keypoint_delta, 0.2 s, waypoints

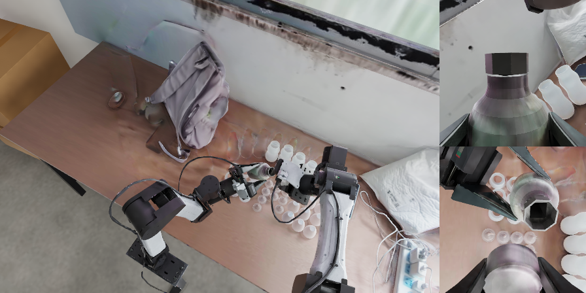R 198 817 367, -48 78 40, 41 -20 89, 35. L 133 873 427, 91 -10 40, 38 60 -70, 58. Camera 1078, 0 85 52, 100 0 0

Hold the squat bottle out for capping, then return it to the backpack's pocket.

R490501512517497529489511467 L498511486486483525518530470
